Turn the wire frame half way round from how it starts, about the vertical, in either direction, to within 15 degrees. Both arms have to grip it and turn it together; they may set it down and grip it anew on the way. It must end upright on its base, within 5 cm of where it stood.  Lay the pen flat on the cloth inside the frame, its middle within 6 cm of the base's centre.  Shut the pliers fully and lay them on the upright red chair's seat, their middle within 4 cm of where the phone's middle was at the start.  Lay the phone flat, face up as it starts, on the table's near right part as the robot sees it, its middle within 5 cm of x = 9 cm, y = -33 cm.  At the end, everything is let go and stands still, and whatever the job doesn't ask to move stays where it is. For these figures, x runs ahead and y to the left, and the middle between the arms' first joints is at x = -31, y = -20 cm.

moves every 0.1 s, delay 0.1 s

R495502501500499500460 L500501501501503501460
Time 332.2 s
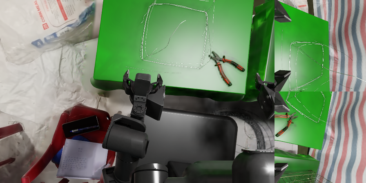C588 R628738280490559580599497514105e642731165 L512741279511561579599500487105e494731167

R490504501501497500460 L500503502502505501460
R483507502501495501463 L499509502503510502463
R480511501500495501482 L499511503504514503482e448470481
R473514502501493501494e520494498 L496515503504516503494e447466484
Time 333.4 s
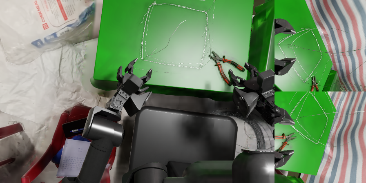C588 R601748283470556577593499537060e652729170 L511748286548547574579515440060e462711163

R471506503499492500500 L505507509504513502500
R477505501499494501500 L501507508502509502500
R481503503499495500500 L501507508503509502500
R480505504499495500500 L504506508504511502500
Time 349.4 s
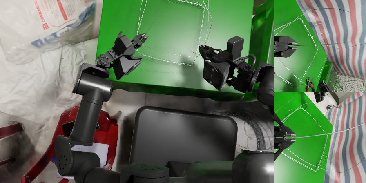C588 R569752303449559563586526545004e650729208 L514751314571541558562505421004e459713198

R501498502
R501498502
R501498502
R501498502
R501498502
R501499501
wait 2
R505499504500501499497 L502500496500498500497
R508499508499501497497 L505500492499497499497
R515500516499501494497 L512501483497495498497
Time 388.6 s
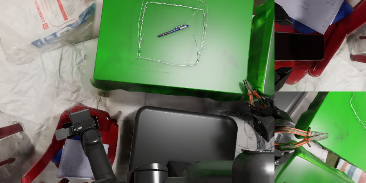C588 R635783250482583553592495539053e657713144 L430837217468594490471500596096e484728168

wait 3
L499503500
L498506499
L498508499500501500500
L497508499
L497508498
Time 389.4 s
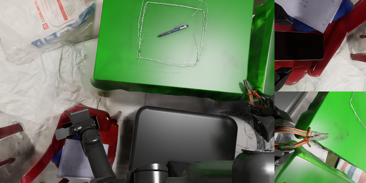C588 R635783250482583553592495539053e657713144 L429840217467594491472500596096e484729170

L497508498
L498508498
L498508499
L499504499500501500468
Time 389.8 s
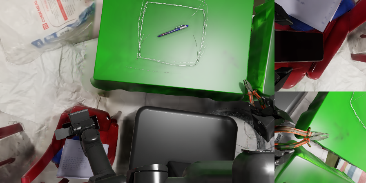C588 R635783250482583553592495539053e657713144 L428843217467594491472500596096e483729173

L500501500500501500468
L500500499500500500476
L500500499500500500486
L500500499500500500486
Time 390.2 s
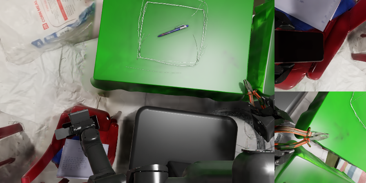C588 R635783250482583553592495539053e657713144 L428844217467594491473500596079e483729174

L500500499500500500486
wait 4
L500496500
L500493500
L499490501
L499490501
L499494501
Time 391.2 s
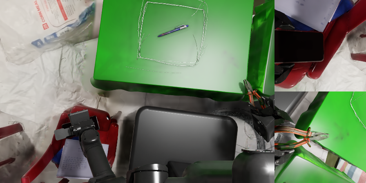C588 R635783250482583553592495539053e657713144 L428841217467594491473500596079e483729171

L499497501
hold
hold
hold
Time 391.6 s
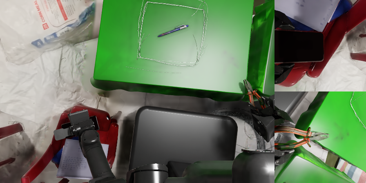C588 R635783250482583553592495539053e657713144 L428840217467594491473500596079e483728170

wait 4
L500494501
L500488501
L501475501500501501490
L503466502500503501490
L512459508501509500490
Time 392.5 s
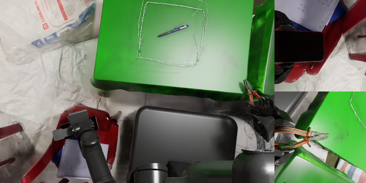C588 R635783250482583553592495539053e657713144 L428833217467594490473501596079e483726165

L520455512501514500490
L527454515501517501490
L529453516501519501490
L531453517501520501490
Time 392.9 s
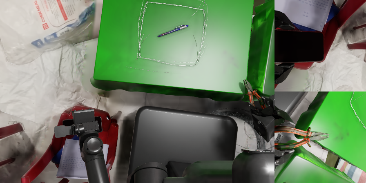C588 R635783250482583553592495539053e657713144 L437815221466594497492500600079e481720152

L531454516501520501490
L532454516501520501490
L531453516500520501490
L531454517501520500490e491483489
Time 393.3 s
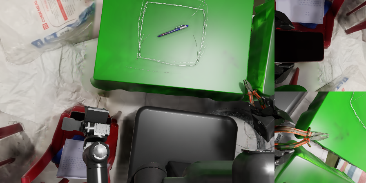C588 R635783250482583553592495539053e657713144 L450796227465593507520500598079e477711144

L531455517501520500490e490484492
L532463515501520501490
L534471516502520501490
L535483513501519500490
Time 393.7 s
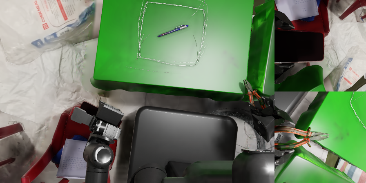C588 R635783250482583553592495539053e657713144 L463780234468593518547499588079e472705142

L536490512501518499490
L524496508500512499490
L524496508501512500490
L530494512501516500490
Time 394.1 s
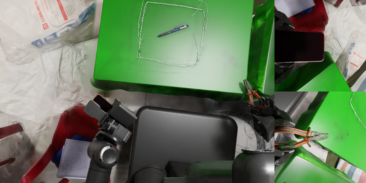C588 R635783250482583553592495539053e657713144 L474776238473593525565498576079e468703144

L526495509501513499490
L524495510501512499490
L530494511501516499490
L525495509501512499490
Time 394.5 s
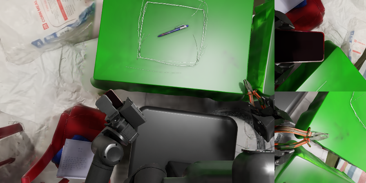C588 R635783250482583553592495539053e657713144 L485773242479593531578497562079e464703148

L525495509501512499490
L530494511501516500490
L524495509501512499490
L525495509500512499490
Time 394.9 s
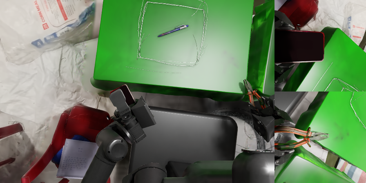C588 R635783250482583553592495539053e657713144 L495771246486592536589495546079e460704155

L531494511501516499490
L523495509501512499490
L524495508501512499490
L530494511501516500490
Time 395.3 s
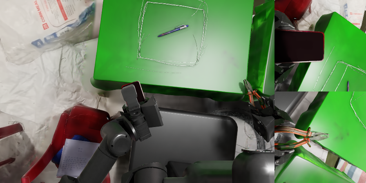C588 R635783250482583553592495539053e657713144 L505769249494592538595494530079e458706163

L524496508500512499490
L523497509500512499490
L529497510500515500490
L524496508501512500490
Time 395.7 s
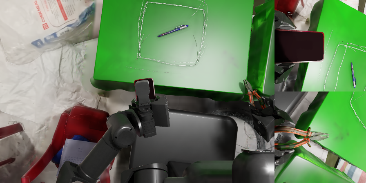C588 R635783250482583553592495539053e657713144 L516767253502592539599493510079e457709172

L525499506501511500490
L532501505501514500490
L530501505501512499490
L529501504501512500490
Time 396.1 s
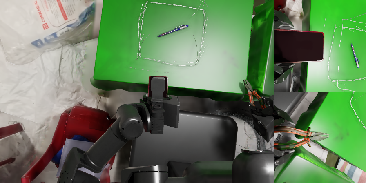C588 R635783250482583553592495539053e657713144 L527766255510591539599493492079e460714182

L533502504501514501490e512512528
L532502504501512500490e511510527
L531502504501512500490
L534503504501514500490
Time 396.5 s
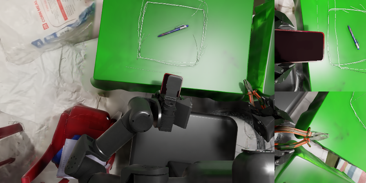C588 R635783250482583553592495539053e657713144 L540766257516591539597493475079e465719192

L531502503500513500490
L531502504500513500490
L534502504501514500490
L531502503501512500490
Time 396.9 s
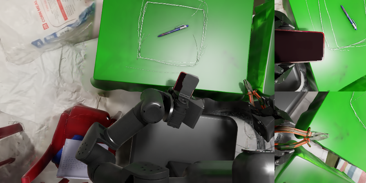C588 R635783250482583553592495539053e657713144 L553767258523590536590493457079e473723202

L531503503501512500490
L534503504501514500490
L531502503501513500490e516498529
L529504508501511501490e516495532
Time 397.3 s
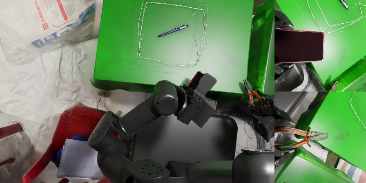C588 R635783250482583553592495539053e657713144 L567768259530590532581494442079e482726211

L531506512500511502490
L527505511500510502490
L523508515500507502490
L523511520499506503490
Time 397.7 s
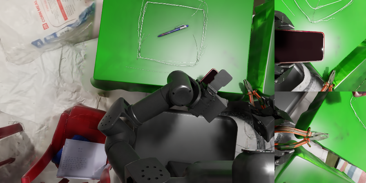C588 R635783250482583553592495539053e657713144 L578769263533590528572495431079e491724223

L522510521499506504490e521483536
L521510523499506504490e519478538
L522511524499506505490
L521510523499505504490
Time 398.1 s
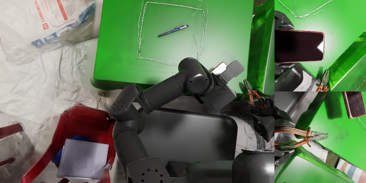C588 R635783250482583553592495539053e657713144 L588773272532592524566497425079e500718235

L520513522499505504490
L519516523499504505490e527475527
L516513518500503504490e521476523
L507517515501502503490
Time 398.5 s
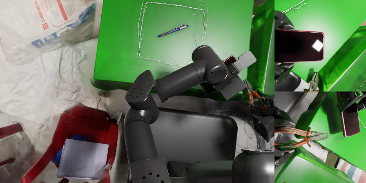C588 R635783250482583553592495539053e657713144 L598778280530593520561498421079e512711244

L504521509
L504520506
L503512504
L501510504
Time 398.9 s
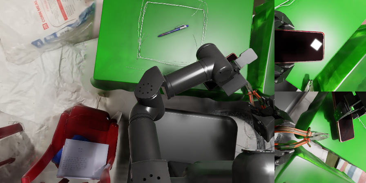C588 R635783250482583553592495539053e657713144 L601785284528594520560499420079e517708247

L501510504
L500510502
L500508502e504495504
L501507502e504494504
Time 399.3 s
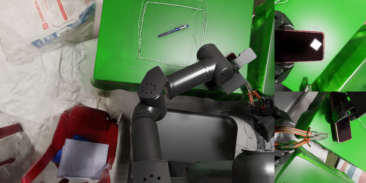C588 R635783250482583553592495539053e657713144 L602788285528594520560499420079e518708247

L500507502
L500507501
L500507502
L500505501
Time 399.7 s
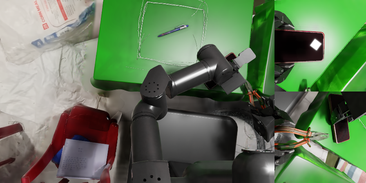C588 R635783250482583553592495539053e657713144 L602791285528594521560499420079e519707248

L499502500
hold
hold
hold
L500501500500501501521
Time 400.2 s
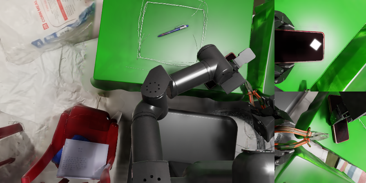C588 R635783250482583553592495539053e657713144 L602791286528594521560500420079e520707248

L500501500500501501521
L498495500500500500517
L495492499500500500506
R496498501500498501490 L495481497
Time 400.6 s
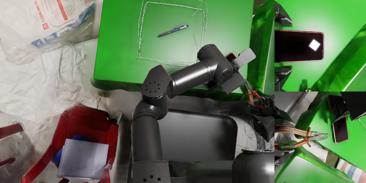C588 R635783250482583553592495539053e658713144 L602790285528594520560500420099e519707248

R491497502500496501490 L494472495
R483493504500491502490 L490468494500504499460
R476490505501488503490 L485468493499508499460
R484493505501492502490 L489479496500506500469
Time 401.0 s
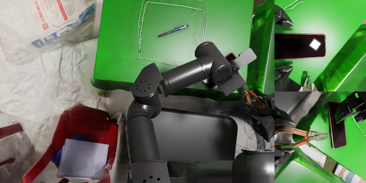C588 R631782250476583550589497546053e661713146 L597780282529594518557499418081e512705249

R483493504501491502490 L488481495500508499488
R478491504500488502490 L481480489499513499500
R480492505501490502490 L480482493500511500500e474479510
R479491506501490503490 L482481490500512499500e475476509
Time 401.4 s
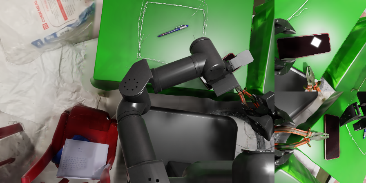C588 R624779251467582547581500558053e666713151 L591772280532594513545497411060e503700252

R476491505500487503490 L477480488500515499500
R480492505501489502490 L480484492500511500500
R479491505501489502490 L482483490500512500500
R474490505500486503490 L478480487499516500500
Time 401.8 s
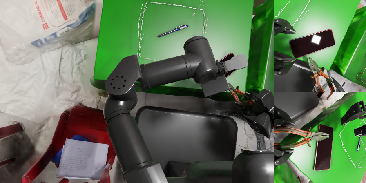C588 R616776253457580541571502570053e671713158 L583765275535593506529495404060e493692254

R481492505500490502490 L483486493500511500500
R481492506500490502490 L488488492500511500500
R474490504500486503490 L486488487499516499500e482473502
R471488507500485503490 L485487489500517499500e482471501
